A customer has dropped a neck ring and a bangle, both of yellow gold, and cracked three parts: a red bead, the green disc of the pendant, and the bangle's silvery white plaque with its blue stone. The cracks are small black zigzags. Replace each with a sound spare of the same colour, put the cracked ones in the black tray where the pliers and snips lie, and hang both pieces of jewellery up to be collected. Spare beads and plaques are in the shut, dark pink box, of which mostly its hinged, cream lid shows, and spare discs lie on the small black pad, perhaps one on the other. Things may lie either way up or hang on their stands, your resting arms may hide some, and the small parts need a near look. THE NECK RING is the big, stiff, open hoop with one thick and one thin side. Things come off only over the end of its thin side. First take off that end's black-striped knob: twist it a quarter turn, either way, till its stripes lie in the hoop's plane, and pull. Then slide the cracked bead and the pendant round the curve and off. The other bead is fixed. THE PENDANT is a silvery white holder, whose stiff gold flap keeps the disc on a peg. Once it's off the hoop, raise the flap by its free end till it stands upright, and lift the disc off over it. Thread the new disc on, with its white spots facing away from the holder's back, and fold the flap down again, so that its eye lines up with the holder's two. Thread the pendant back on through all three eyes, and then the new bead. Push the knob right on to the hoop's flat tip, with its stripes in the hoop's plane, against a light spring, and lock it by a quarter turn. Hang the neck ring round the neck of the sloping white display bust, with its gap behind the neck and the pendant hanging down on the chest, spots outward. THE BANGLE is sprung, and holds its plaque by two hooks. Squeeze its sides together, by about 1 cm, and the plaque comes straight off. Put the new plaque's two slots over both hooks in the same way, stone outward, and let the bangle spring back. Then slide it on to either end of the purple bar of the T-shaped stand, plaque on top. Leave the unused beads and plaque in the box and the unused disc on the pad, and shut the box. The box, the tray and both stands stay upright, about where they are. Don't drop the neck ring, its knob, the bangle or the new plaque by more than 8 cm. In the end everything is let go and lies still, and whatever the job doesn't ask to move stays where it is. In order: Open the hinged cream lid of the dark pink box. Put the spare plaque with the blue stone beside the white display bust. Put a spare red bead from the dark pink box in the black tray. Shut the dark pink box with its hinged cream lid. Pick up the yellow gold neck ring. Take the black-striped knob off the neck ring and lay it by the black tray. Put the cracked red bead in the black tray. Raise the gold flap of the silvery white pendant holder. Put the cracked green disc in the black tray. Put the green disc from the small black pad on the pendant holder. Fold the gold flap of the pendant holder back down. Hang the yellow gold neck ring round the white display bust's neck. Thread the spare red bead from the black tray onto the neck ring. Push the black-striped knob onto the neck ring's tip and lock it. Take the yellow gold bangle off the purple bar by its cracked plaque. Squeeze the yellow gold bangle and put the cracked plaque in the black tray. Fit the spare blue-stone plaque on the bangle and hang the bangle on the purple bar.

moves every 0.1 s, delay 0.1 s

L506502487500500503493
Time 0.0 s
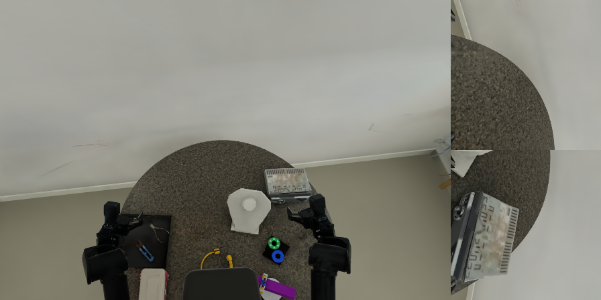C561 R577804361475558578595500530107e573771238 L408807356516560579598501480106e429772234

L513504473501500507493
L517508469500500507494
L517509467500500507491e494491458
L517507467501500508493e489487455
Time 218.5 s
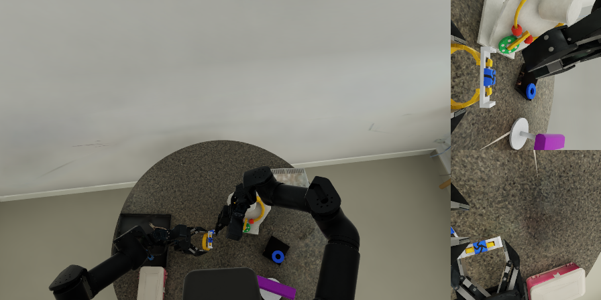C561 R500806329468587464406475522032e575712314 L484823325588547501502500400068e395750267

R497507503499510496500e505505497 L470504507500501507490
R494507501499512497500 L461505509500501509490
R496504500499507498500 L475502507501500505490
R496505501499508498500 L475502506501500505490e494496496
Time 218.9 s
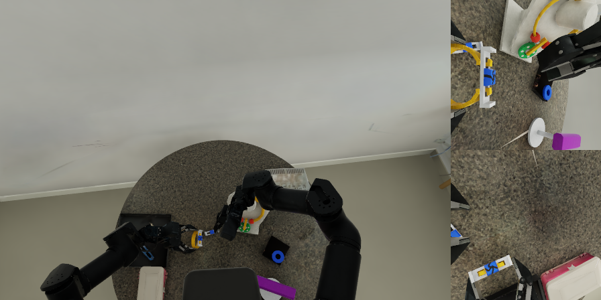C561 R499809331468589467409480535032e576714314 L473824328584554501501500400068e391747267

R495508504499512496500 L469503506500501507490
R493508501499511496500 L465504508500500508490
R493508501499511496500 L465504509500500508490
R493508502499512497500 L464504509500501508490
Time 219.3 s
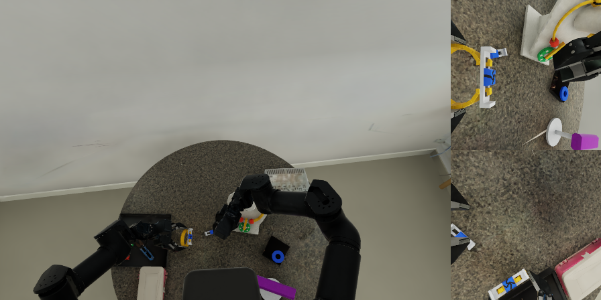C561 R497812333468590472414485549032e576714313 L462826330579562500499500400068e388744266

R494509502499512497500 L462504510501500508490
R494510502498512497500 L462504509501500508490
R494510502498511497500 L462504508500501509490
R494511502499511497500 L461504509500501509490
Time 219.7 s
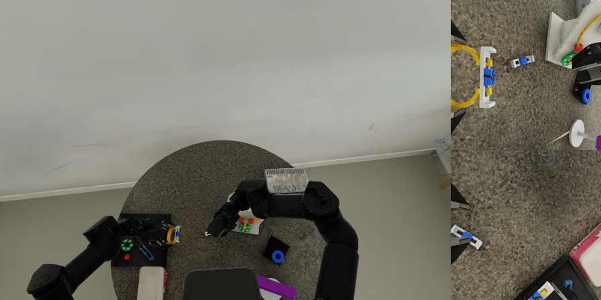C561 R496815335468592476424490564032e575716313 L448828333571570499498500400068e386741267

R496507501500507498500e500509497 L475502506500500505490
R496507500499507499500e501510497 L474503505500500505490e499500498
R497509501498510499500 L469504505500501507490
R498512503499512498500 L462504509501500508490
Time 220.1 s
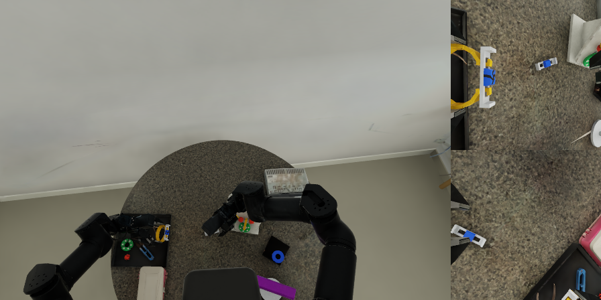C561 R494819336468592479432493573032e574719313 L436829335564576498497500400068e385740267

R497507501500507499500 L475502506501500506490
R497508501499507499500 L473502507500500506490
R496511503499511499500 L469503507500501507490
R497514504499513498500 L462504509500500508490
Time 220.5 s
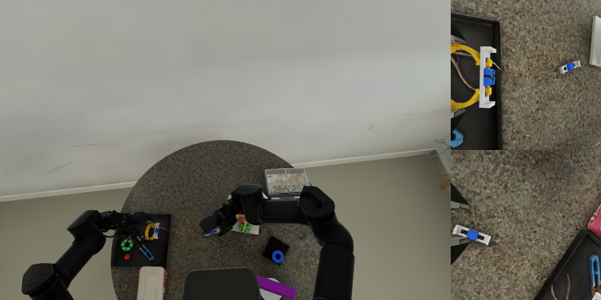C561 R494822338468593483443495582032e573721312 L424831338557582498496500400068e385739268

R498510501499508499500 L477502505500500505490
R497512503499510499500 L477503505500500506490
R497517506499516497500 L469505506500501509490
R497513502499511498500 L476503505500501507490
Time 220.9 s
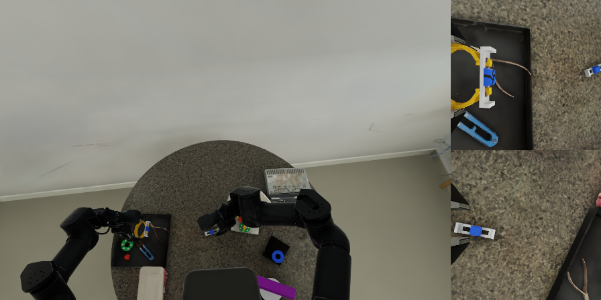C561 R493827340468594488458497591032e570725311 L413832340549587498496500400068e386738270

R496512501499510499500e495515494 L485505504501500509490
R498514505499513498500e493518493 L487509502501501514490
R497511500498509499500 L490510501501501518490
R497504497 L494510501501500519490
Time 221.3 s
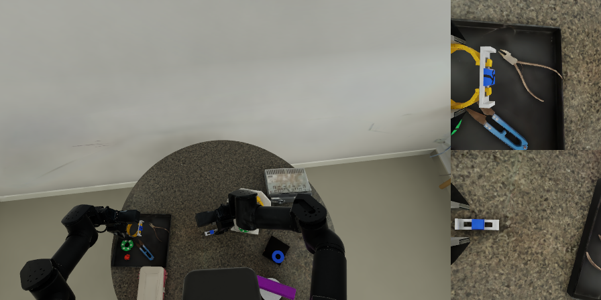C561 R493832342469595492472499596032e568730310 L405836342532595499495500400068e386737271

L500510500501501519490
L501511499500501519490e507510501
L504509499501501519490e510512502
L506508498501500518490
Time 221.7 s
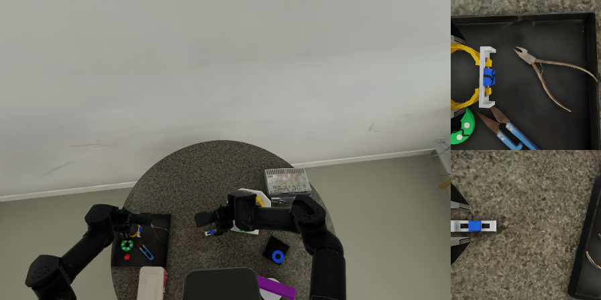C561 R492833341468595491474500596032e567731309 L403840343503600500495500400068e387738272

L505504497500501518490
L506501499500501519490
L505498500501501519490
L507498499501501519490
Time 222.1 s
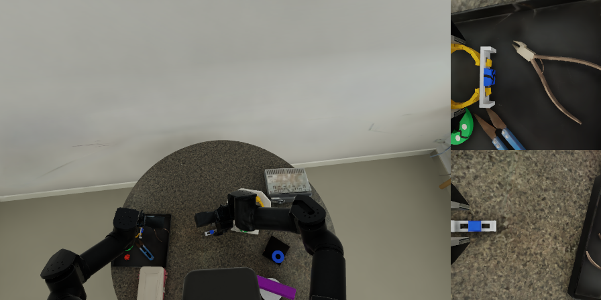C561 R492833341468595491474500597032e567731309 L403841342475597502496500400068e393742275

L504496499501501519490
L504494499500501519490
L502492500500500519490
L502492501501500518490
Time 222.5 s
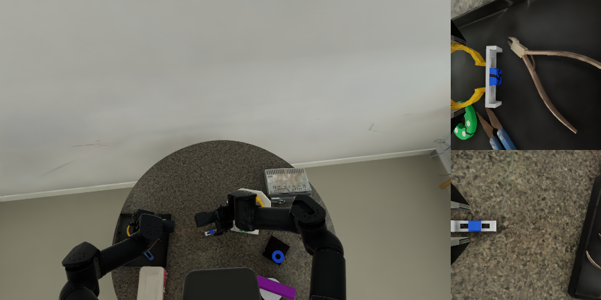C561 R492833341468594491474500597032e567731309 L404838342450586503495500400068e400746280

L496491501501501510490
L490491500500501503490
L486488500500499499490
Re502505497 L490489500500500497490
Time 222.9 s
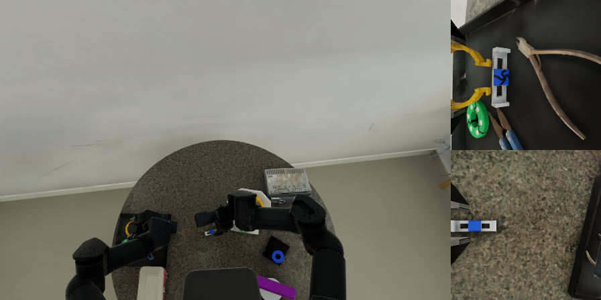C561 R492833341468594491474500597032e567731309 L402835342440580504494501400068e404746283

Re502505497 L493490501500500496490
R499500498 L494491501500499496490
L495492501500499497490
L495493501500500497490
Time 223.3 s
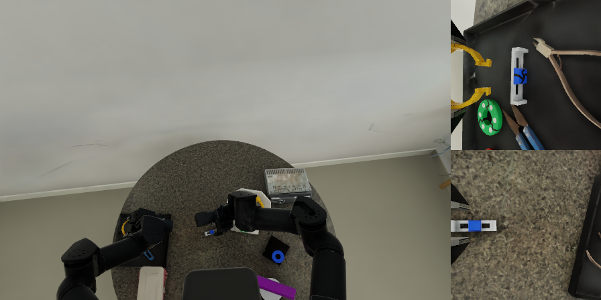C561 R492833341468594491475500597032e568732309 L400832342444583503495500400068e398743282

L496494501
L495493501500500498490
L497494500500500498490
L497496500
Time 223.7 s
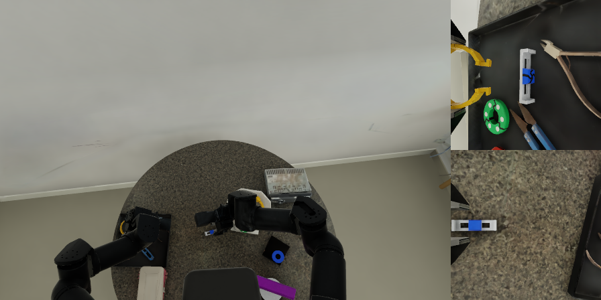C561 R492833342468595491474500597032e568732309 L399829342447584503494500400068e396741281

hold
hold
hold
R496511500 L514499497500499492490
R491521500 L530498495500499484490
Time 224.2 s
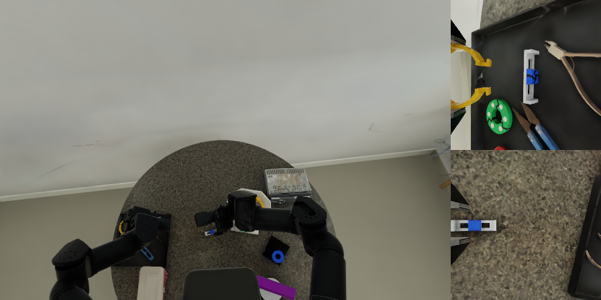C561 R492833342468594492474500597032e567733308 L399829342449586503495500400068e394740280

R493519498 L524497496501499488490
R495515497 L524497495501499488490
R496515499 L532499492500499484490
R497512499 L525498495500500488490
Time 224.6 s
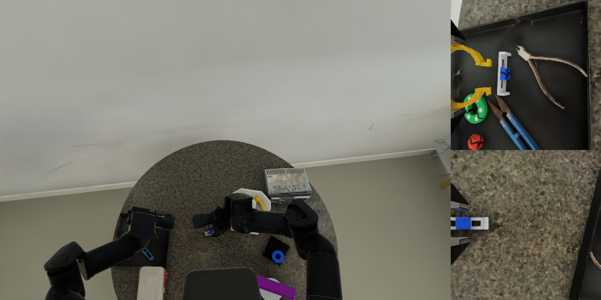C561 R489839341468594491474500597032e562736307 L411828340467594503496502400068e392740277

R499508499 L524498495500500488490
R500505500 L531498493500499485490
R500504500e500507495 L524497495500499488490
R500503500501500500468e501506496 L510499497500500495490
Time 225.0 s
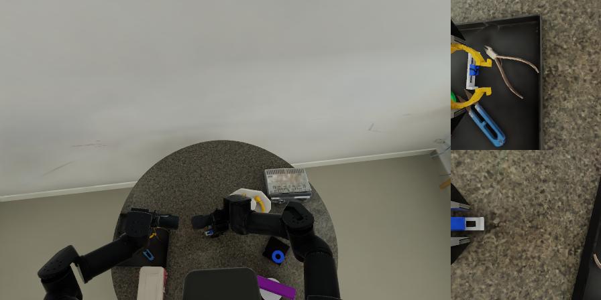C561 R488842341469595491474500596032e560738306 L422827338485599503497502400068e390740274

R500502499500501500468
R501501501500500500479
R501500501500500500485
R501500501500500500485
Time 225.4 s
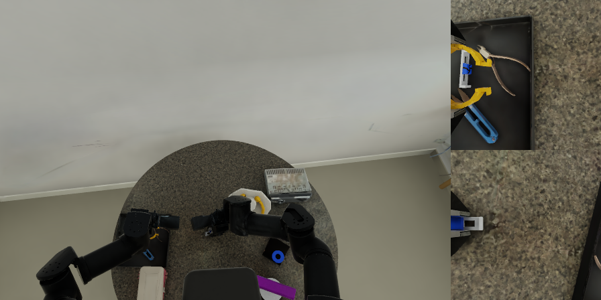C561 R488843341468594492474500596016e561739305 L423827338488599503497502400068e389740273

R501500501500500500485
R501487500 L514499498500500493490
R502473500500498500490 L528498495500499486490
R503467501502491502490 L534496493500499483490
R506469501503486503490 L534497493500499484490
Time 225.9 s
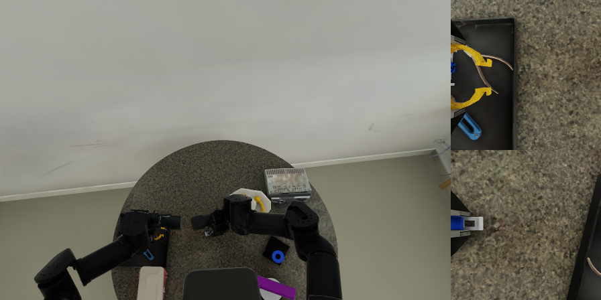C561 R489837340468594490471500596016e564736307 L431826336501600503498503400068e389741271

R510474498503483503490 L533497493500499484490
R511475497503481503490 L534497493499500483490
R511476497503481503490e521487501 L534497493499500483490
R511476498504482503490e520488500 L533497493500499484490e503512487
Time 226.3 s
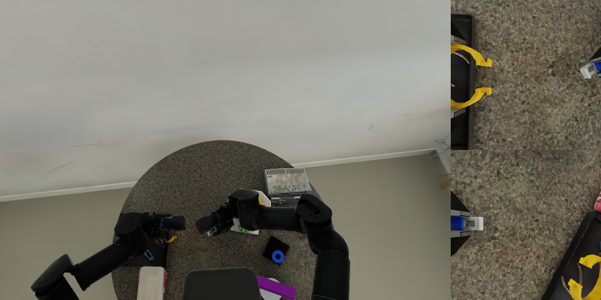C561 R492827338467593486448495585016e572729309 L445825334524597502499503400068e388743267

R509476496503482504490 L534497492499499483490e505513486
R510475497503481504490 L536498491499499482490
R511477498503482503490 L534498493499499483490
R510478498503483503490 L535498492499499484490
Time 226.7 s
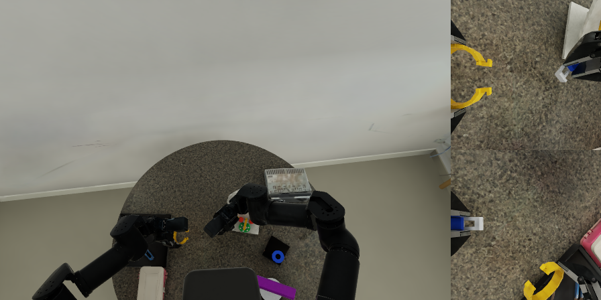C561 R495817336467592481428488568016e578724310 L459823331547588502501502400068e389747263

R509480497503483503490 L535498493499499483490
R509482498503482504490 L535498492499499483490
R508484498503482504490 L533498493499499484490
R509487500504483504490 L534497492499499483490
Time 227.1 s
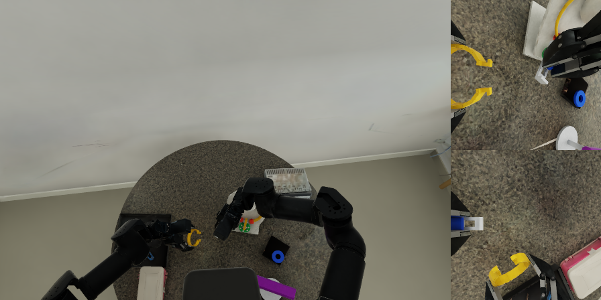C561 R498810334467591475413481547016e582720310 L473822328566575502502501400068e393752260

R507489499503482505490e501499500 L533498493499499484490
R506491499503483505490e499501500 L531499493499499485490
R504493499503485505490 L530498494499499485490
R502494498502487505490 L525499494499499487490
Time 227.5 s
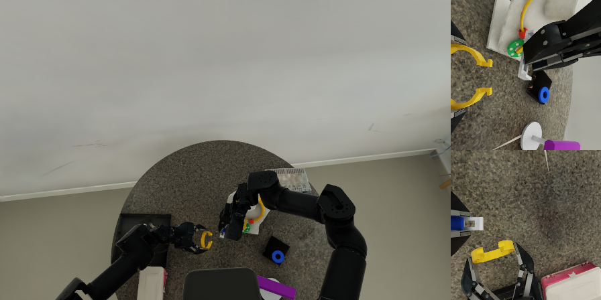C561 R501806333468590471406474522016e582718310 L486820326582558503503500400068e398757257

R502494500502489504490 L521500495499499490490
R500496501501494502490 L512500497499500494490
R499496501501495502490 L511499498499500495490
R500496500501494502490 L511499498500500495490e511508495
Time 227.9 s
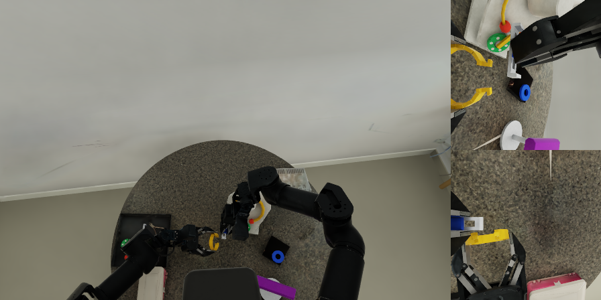C561 R502804332468589468405470509016e580718311 L493820324588547503504499400068e402760256

R500496501501495502490 L512499497500500495490e511508495
R499497501501496502490 L510499498499499495490
R500497501501496501490 L508499499499499496490
R500497501501496501490 L508499498500500496490
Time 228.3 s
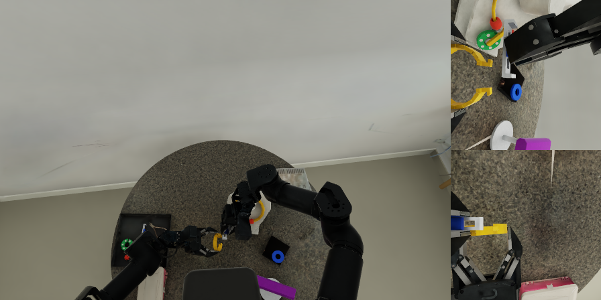C561 R503804331469589467405467502016e579718311 L497819324591542503504499400068e406762255

R500497501501496501490 L508499498500500496490
R499497501501497502490 L508500498499500496490
R499497501 L506500499
R499498501 L503500499
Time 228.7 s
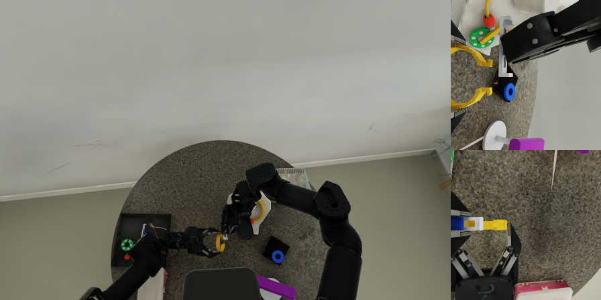C561 R503803331469589466406466498016e578718312 L499819323593537503504499400068e407764254

hold
R499499501
R499499501
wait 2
R500500498
R500500495
R500500494
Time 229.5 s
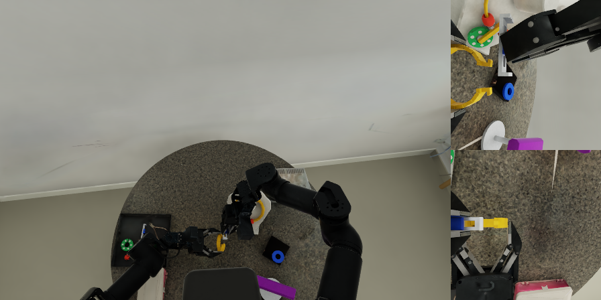C561 R503803331468589467406466497016e578718312 L500819323593537503504498400068e408764254

R500501494
R501502493
R501502494
R501502493
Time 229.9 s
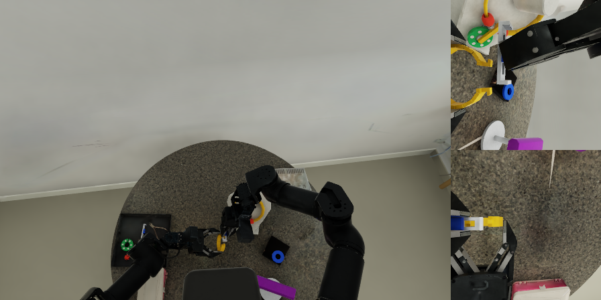C561 R503803329468589467406465497016e580718311 L500819323593537503504498400068e408764254

R501503492
R502503493
R502503493
R501503492
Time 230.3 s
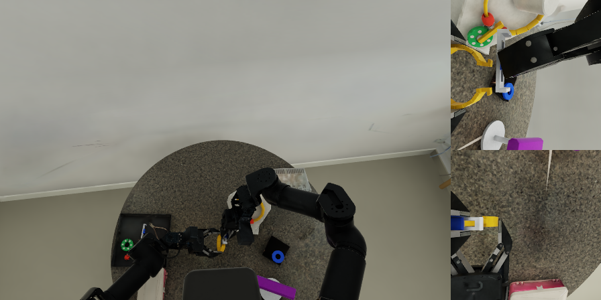C561 R503803327468589467406465497016e581718311 L500819323593537503504498400068e408764254

R501503492
R502503492
R502504492
R501504493
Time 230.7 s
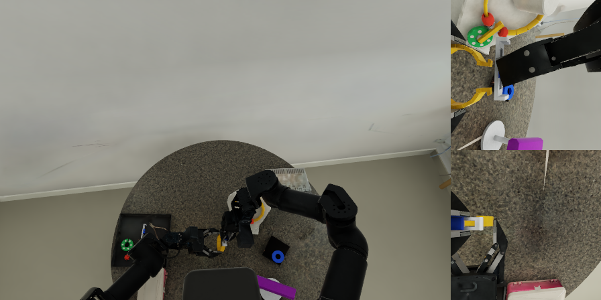C561 R502803325468589467406465497016e583718310 L500819323593537503504498400068e408764254

R500506495
R499507497
R499507497
R499508498
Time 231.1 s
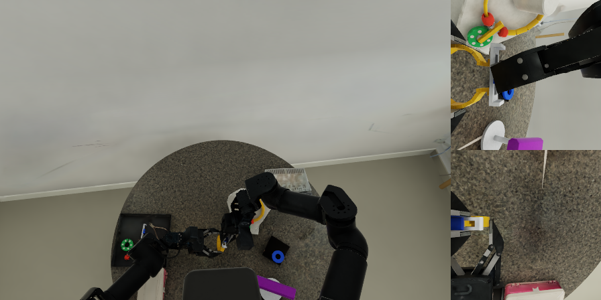C561 R502805323468589467406465497016e583719310 L500819323593537503504498400068e408764254

R499509499
R500500500
R500500500 L501497501
L501497501
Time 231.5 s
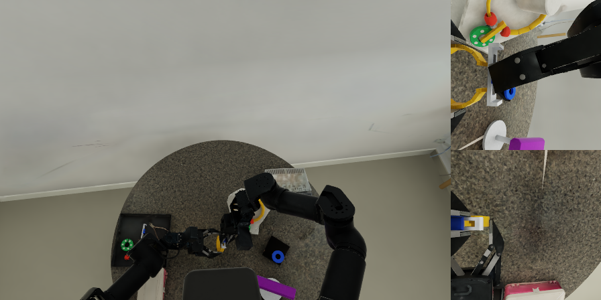C561 R502806323468589467406465497016e582719310 L499820323593537503504498400068e408764254

R500502500
R500502500
R501501499
R502499499
R504500498
R505502496499501500490
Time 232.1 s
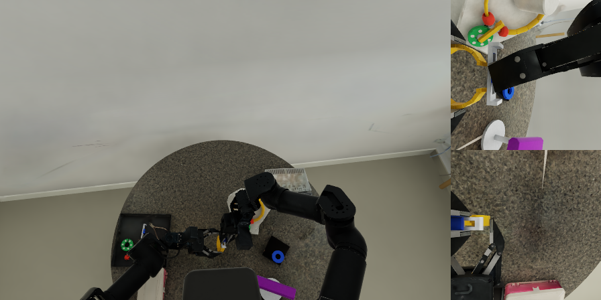C561 R502805323468589467406465497016e582719310 L500819323593537503504498400068e408764254

R504502497
R503503497
R502502497
R501502497 L499502500
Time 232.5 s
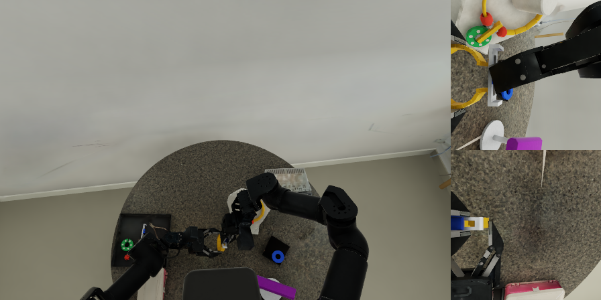C561 R503805323467588467406465498016e583719310 L500819323593536503504498400068e408764255

R501502498 L499502500
R501502498 L499502500
R501501498 L499502500
R500501499
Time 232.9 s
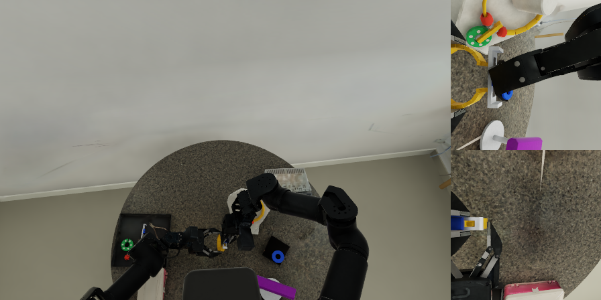C561 R503805323468588466406465498016e583719309 L500819323593537503504498400068e408764255

hold
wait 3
R500501501
R499502502
R499503501
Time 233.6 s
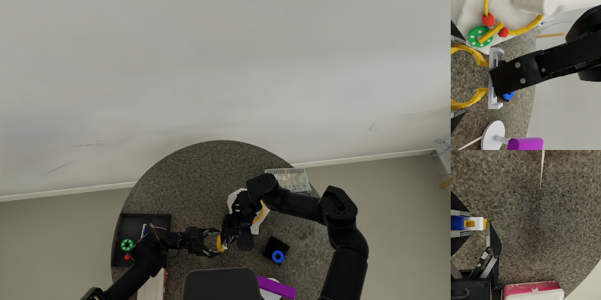C561 R503806323468588466406465498016e583719310 L500819323593537503504498400068e408764255

R499504501
R499505500
R498505500
R499503499
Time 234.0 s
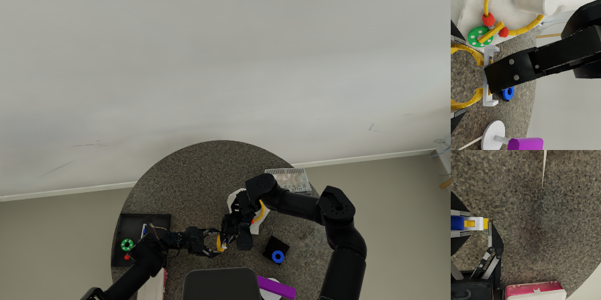C561 R502807323468588466406465499016e582720310 L500819323593537503504498400068e408764255

hold
hold
hold
L500500500500500500523
L500500500500500500523
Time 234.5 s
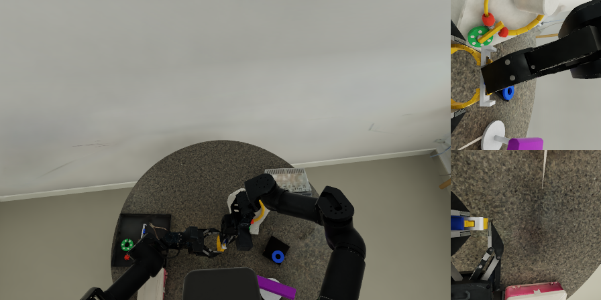C561 R502808323468588466406465498016e582720310 L500819323593537503504498400069e408764255

L500499500500500500520
L500500500500500500507
hold
hold
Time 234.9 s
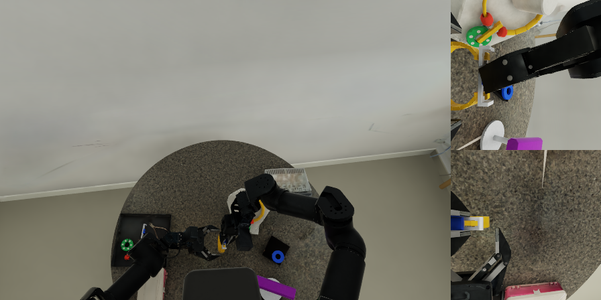C561 R502808323468588466406465498016e582720310 L500819323593537503504498400090e407763254

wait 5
L486494499
L472489499
L464487499
R503500495500501498490 L465487498
R506500490499503496490 L465487498
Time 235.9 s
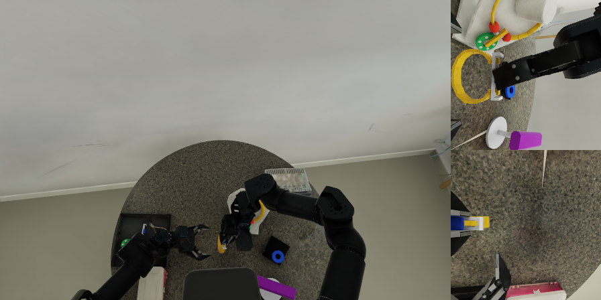C561 R502808323468589466406466499016e582720309 L490815323593536503504498400090e401760252

R507501487499504496490 L464487499
R512501480499507493490 L478492499
R517501471499510490490 L492498499
R515500471498508492490
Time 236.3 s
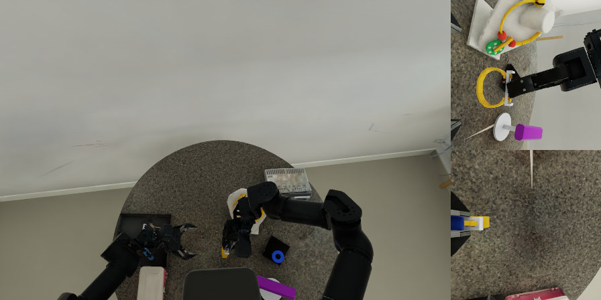C561 R506808317473591468404474507016e588720307 L479811323593537503504498400090e395756250

R515500471498508492490
R517501470498510490490
R515501470498508492490
R515501471498507492490e516506486
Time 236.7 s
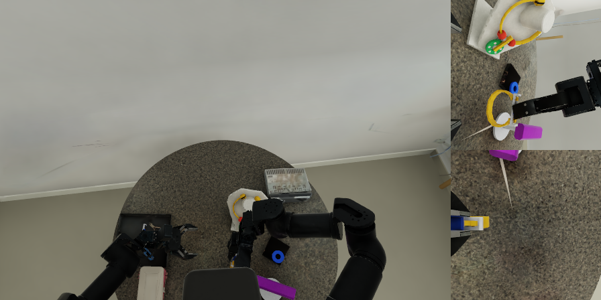C561 R512809305480593469403486521016e596719303 L479811322593537503504498400090e394756250

R516501473498508492490e515507486
R513500474498507494490
R510500481499505495490
R511501486499503497490
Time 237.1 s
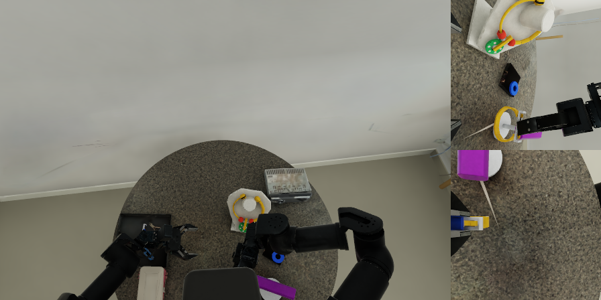C561 R517809296486594470405496531016e601720298 L479811322593537503504498400090e394756250

R512501491
R512501494499501498490
R509500495
R507500495
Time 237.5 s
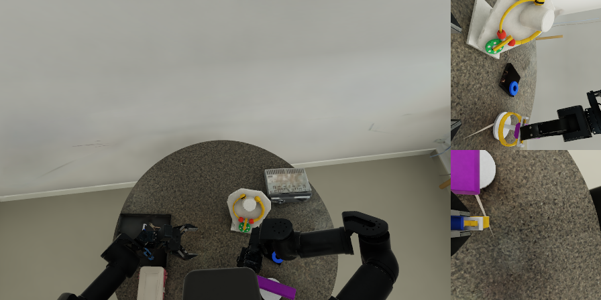C561 R521809293488594469405499533016e604720296 L479811322593537503504498400090e394756250

R507501496500501499490
R507500497
R507500497
R506500497
